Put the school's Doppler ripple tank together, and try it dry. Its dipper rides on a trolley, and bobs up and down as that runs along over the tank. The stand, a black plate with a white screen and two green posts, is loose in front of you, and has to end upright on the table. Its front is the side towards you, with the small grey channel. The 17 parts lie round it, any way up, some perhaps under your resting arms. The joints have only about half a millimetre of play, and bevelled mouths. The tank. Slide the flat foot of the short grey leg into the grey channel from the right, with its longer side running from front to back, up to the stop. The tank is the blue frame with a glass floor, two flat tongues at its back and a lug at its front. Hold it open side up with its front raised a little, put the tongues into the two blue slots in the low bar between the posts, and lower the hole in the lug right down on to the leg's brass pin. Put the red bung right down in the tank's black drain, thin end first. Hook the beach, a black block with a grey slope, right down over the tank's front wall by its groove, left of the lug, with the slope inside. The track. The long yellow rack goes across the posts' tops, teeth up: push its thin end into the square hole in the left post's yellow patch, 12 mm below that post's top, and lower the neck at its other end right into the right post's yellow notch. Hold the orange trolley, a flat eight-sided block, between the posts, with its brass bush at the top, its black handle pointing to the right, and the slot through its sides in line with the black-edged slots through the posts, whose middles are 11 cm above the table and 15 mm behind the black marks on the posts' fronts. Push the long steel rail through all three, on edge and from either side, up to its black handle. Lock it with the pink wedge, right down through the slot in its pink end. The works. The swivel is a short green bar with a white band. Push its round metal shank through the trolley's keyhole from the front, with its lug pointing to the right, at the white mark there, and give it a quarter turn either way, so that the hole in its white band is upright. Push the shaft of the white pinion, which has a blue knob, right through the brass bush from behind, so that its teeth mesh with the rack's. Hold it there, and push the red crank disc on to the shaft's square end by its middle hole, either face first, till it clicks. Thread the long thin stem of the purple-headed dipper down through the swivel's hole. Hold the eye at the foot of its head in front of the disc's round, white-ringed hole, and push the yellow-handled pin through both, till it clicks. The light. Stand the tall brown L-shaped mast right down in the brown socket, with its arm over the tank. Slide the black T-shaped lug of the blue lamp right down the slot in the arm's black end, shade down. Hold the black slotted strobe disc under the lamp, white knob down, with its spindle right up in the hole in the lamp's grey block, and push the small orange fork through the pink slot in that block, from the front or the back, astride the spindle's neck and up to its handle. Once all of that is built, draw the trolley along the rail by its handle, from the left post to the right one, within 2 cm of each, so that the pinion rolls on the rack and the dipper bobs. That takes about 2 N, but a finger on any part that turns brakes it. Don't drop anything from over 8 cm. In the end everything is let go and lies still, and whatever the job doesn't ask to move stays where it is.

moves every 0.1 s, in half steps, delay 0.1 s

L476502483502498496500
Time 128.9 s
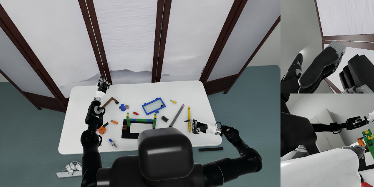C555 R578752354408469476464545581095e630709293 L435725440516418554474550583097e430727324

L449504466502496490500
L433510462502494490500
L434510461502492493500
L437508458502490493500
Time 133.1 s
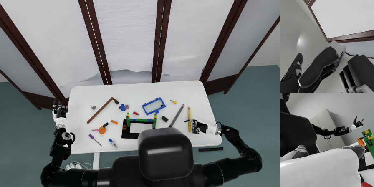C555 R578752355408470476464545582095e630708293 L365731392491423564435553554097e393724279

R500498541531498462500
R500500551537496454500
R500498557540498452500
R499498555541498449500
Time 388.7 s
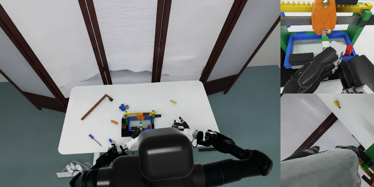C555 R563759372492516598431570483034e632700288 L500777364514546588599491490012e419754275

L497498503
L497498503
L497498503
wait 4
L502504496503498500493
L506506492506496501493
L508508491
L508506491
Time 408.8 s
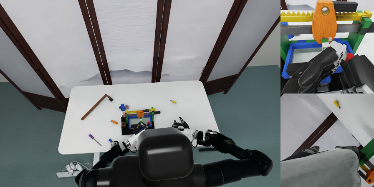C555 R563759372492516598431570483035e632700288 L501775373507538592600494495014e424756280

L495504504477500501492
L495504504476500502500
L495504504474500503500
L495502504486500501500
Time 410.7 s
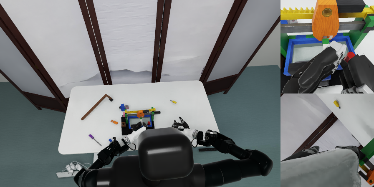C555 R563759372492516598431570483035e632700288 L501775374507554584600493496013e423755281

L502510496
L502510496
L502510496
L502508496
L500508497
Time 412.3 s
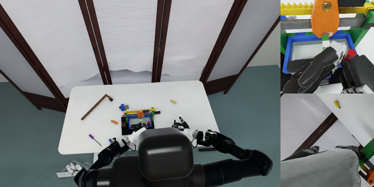C555 R563759372492516598431570483035e632700288 L501777373507555583600493496013e423755281

L500500500500500500492
L500500500500500500492
L500500500500500500492
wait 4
L500498500497502503492
L500496500493504504492
L500498503494502502492
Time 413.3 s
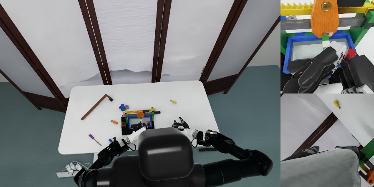C555 R563759372492516598431570483035e632700288 L501777373507557582600494495013e423755281

L499500508
L499500511
L499500511
L501500504
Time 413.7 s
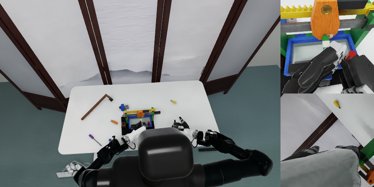C555 R563759372492516598431570483035e632700288 L501777374507558581600495495013e423755283

hold
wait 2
L498500501501500514492
L498500501503498529492
L498498501505498535492
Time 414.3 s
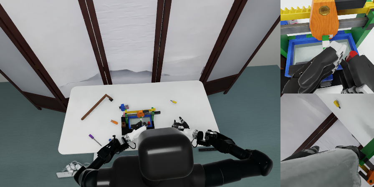C555 R563759372492516598431570483035e632700288 L501777374503558581600502495013e423754284

L498498501504500533492
L498496501505500532492
L498496501505500532492
L498496501504502533492
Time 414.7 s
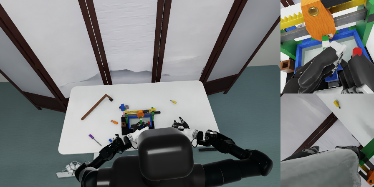C555 R563759372492516598431570483035e632700288 L500777374489554583596526496013e424754288

L500496503504502533492
L501496502504502533492
L501496502504502533492e500474554
L501496502502502532492e484444588
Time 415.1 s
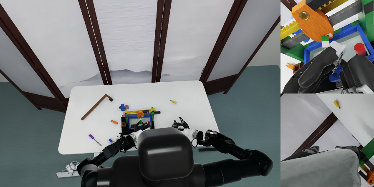C555 R563759372492516598431570483036e632700288 L500777374477548584587549496013e425750296

L498494504504504533492
L497494505503506536492
L495492507505506537492e523362620
L495492507503504523492e522414568
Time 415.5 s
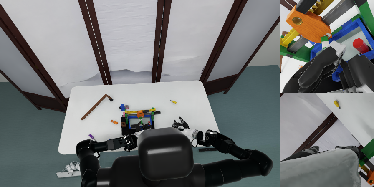C555 R563759372492516598431570483036e632700288 L500777374468541585574567495013e424734316

L499492506502502509492
L500496503
L500496503
L500496503
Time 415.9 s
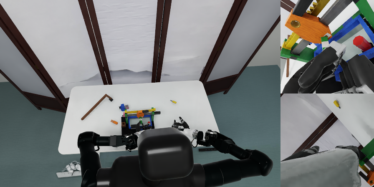C555 R563759372492516598431570483036e632700288 L500777374466539586569573494013e426725324

L500498503
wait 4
L500498503503500500521
L500498503502500499521
L498498501500500500511
L498506494497500503505
L499504496
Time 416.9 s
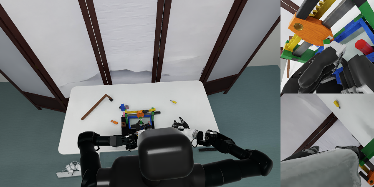C555 R563759372492516598431570483036e632700288 L500776375466537586569572495022e426725324

L502504496
L502504496
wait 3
L501500494497496484500
L500502490498490468500
L492504491497486464500
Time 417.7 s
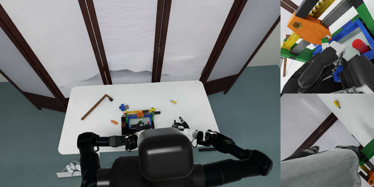C555 R563759372492516598431570483036e632700288 L501776374468541586574567495023e425727322

L493506488495488465500
L493506488495486465500
L492508491495486463500
L494508492495488463500
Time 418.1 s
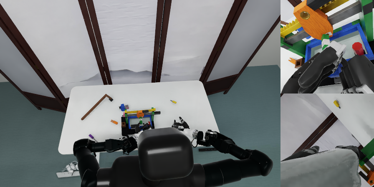C555 R563759372492516598431570483036e632700288 L501776372474551582590544501023e420733314

L491510495494488464500
L492510499494486464500e491550435
L490510500495486465500e497554430
L493516495492488465500
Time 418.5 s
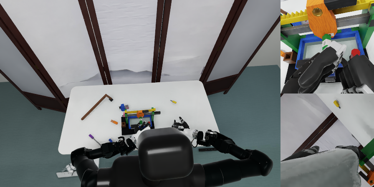C555 R563759372492516598431570483036e632700288 L501775372483559579598517508023e417741304

L496512501494488464500
L495508507495486463500e516540443
L495508507494488464500e522542438
L498512504494488464500
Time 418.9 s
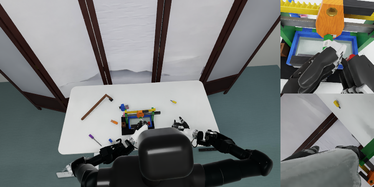C555 R563759372492516598431570483036e632700288 L501775373494564576598490516023e418749293

L498510507494488464500
L498508504496492480500
L497506503499496496500e513512481
Le509508485
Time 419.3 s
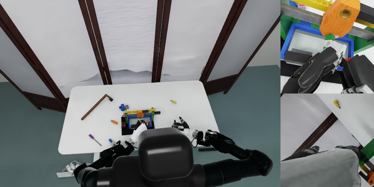C555 R563759372492516598431570483036e632700288 L500777374502567574593472522023e422753287

L499504498
hold
hold
hold
L498502501500500500474
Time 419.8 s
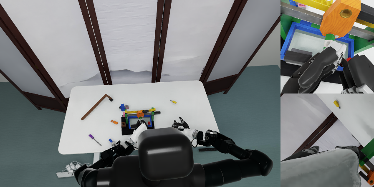C555 R563759372492516598431570483036e632700288 L501777374502567574593472523023e423754285

L498502501500500500474
L498500501500500500487
L498500501500500500487
L498500501500500500487
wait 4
L498500501497500515490
L498500501497498531490
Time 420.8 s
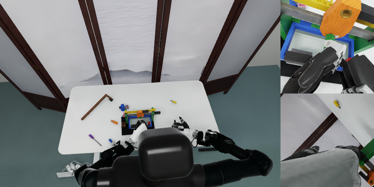C555 R563759372492516598431570483036e632700288 L500777374501568574594474523017e423754286

L498498501498498535490e513502515
L498498501498498535490e517502517
L498498501497498534490
L498498501497498534490
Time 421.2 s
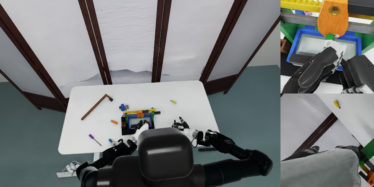C555 R563759372492516598431570483036e632700288 L500777374483567572597499524017e425753290

L498498501498498535490
L498498501498496535490
L498498501497496534490
L498498501497498534490
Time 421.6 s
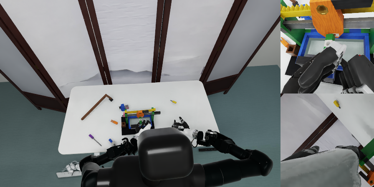C555 R563759372492516598431570483036e632700288 L500777374465562571594525525017e428751299

L500498503498500520490e511474548
L501500502499500506490e500482528
hold
hold
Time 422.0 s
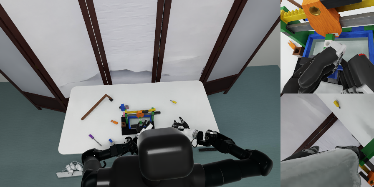C555 R563759372492516598431570483036e632700288 L500777374458558570590536525017e430748306

hold
L498500501501500502531
L498500501501500502531
L500500500500500500519
L503500497500500500505
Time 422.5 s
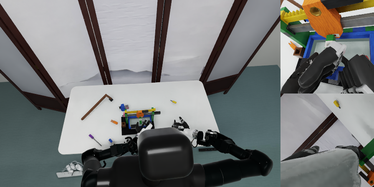C555 R563759372492516598431570483036e632700288 L499777374457557570590536525036e430748306

hold
hold
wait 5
L510478497
L521454494
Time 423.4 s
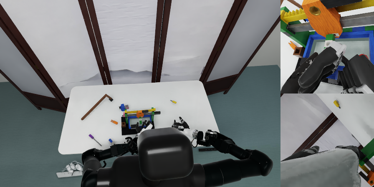C555 R563759372492516598431570483036e632700288 L500776374457558569589537525036e430747307

L520434502509508505500e502458553
L512426511517514512500e487438560
L490414529533524522500
L479408535547534529500
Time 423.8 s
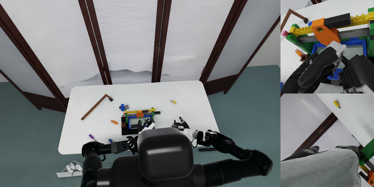C555 R563759372492516598431570483036e632700288 L503764374459549577589540521037e429739315

L473412527551536531500
L475414520551536528500e429414511
L481420508551536531500e435410506
L484416503551534534500
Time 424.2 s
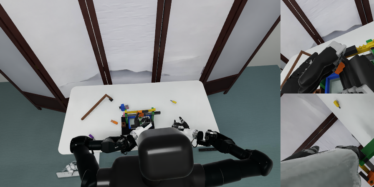C555 R563759372492516598431570483036e632700288 L501747378478510597584552514037e416725318

L488434489548534536500
L486444483547534539500
L482462478543530543500
L480470475542526546500
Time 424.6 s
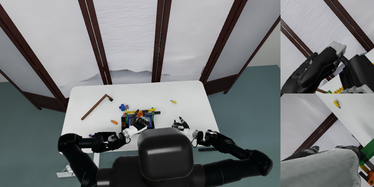C555 R563759372492516598431570483036e632700288 L500734374508473596571569514037e406710315

L479480474542524548500
L475488476542522548500
L472496479540520550500
L469500481542518551500
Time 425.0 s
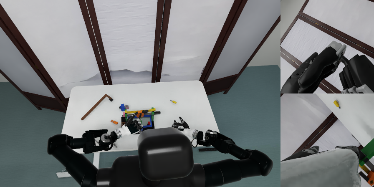C555 R563759372492516598431570483036e632700288 L496731368539453579547584526037e400700310

L468502483542514551500
L467506485542512551500
L467508485543514550500
L467508488545514549500
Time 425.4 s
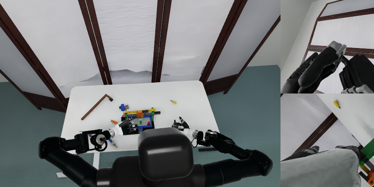C555 R563759372492516598431570483036e632700288 L491733363567452557519585550037e396692303

L469510487544514547500
L472512484544516547500
L476514483544518547500
L479516481544520547500
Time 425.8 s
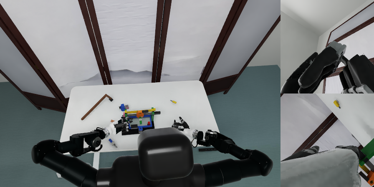C555 R563759372492516598431570483036e632700288 L486736359588465532500567574037e394687298

L482520478542524546500
L483524475542526546500
L484532474539526545500e493498482
L486538470537528545500e496498485
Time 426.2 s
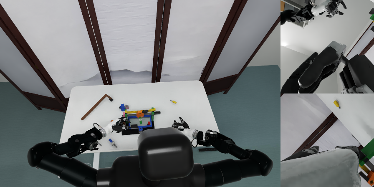C555 R563759372492516598431570483036e632700288 L483741353600493505498538592037e393685295

L482550468534530547500
L480552470534532547500
L476554471531534547500
L473560470529534548500
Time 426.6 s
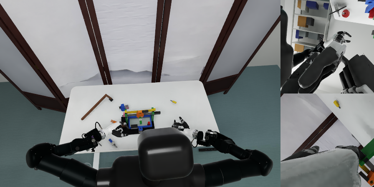C555 R563759372492516598431570483036e632700288 L479752346594530484513515598037e393683294

L469562474528534550500
L465562477526534551500
L458560483526534551500
L454558488526532551500
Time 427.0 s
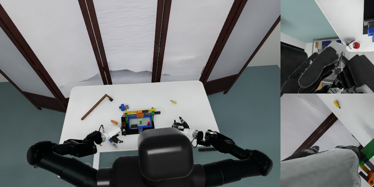C555 R563759372492516598431570483036e632700288 L471766341569567472535504594037e394682296

L448552499527530553500
L446548503527532553500e508504519
L445538514529530551500e508506519
L444534517529526551500
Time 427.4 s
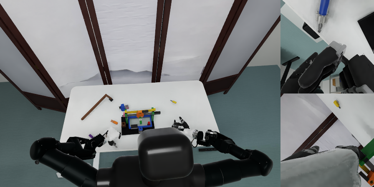C555 R563759372492516598431570483036e632700288 L459777341530593478555502583037e397681300

L446528523532526552500
L452524529532526549500
L470520520522516531500e501530514
L485520510510508515500e490534500
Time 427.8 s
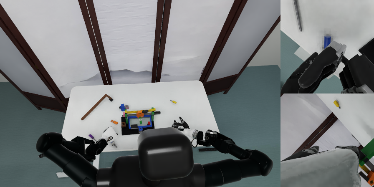C555 R563759372492516598431570483036e632700288 L448782347493600499568506573037e400683306

L484520500504502507500
L490514500
L496508501
Le494512492
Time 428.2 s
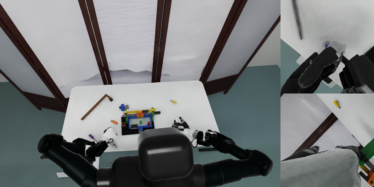C555 R563759372492516598431570483036e632700288 L446785348487599503570507571037e399688306

Le492510491
L496502498
hold
hold
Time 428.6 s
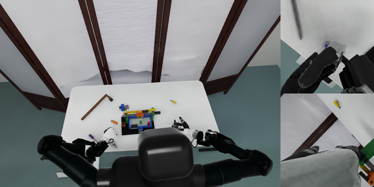C555 R563759372492516598431570483036e632700288 L446785348487599503570507571037e398689306

hold
L496514501501498502492
L496526501501498502492
L500530497
L502518496e488528489
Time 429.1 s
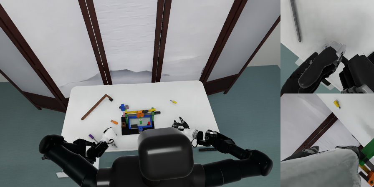C555 R563759372492516598431570483036e632700288 L445788348486599504569507572035e398691306

L500516497e487526485
L492520494
L496520495
L502516499
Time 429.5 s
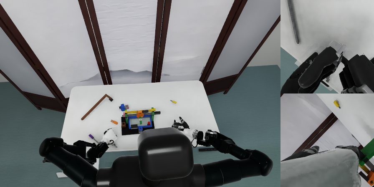C555 R563759372492516598431570483036e632700288 L445792348486599503569507572035e397696305

L503512500e493520488
L503510500e489522483
L494516492
L496510495
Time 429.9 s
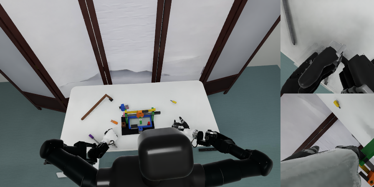C555 R563759372492516598431570483036e632700288 L445794349487599504569507572035e396699304

hold
hold
hold
L503500500500502500468
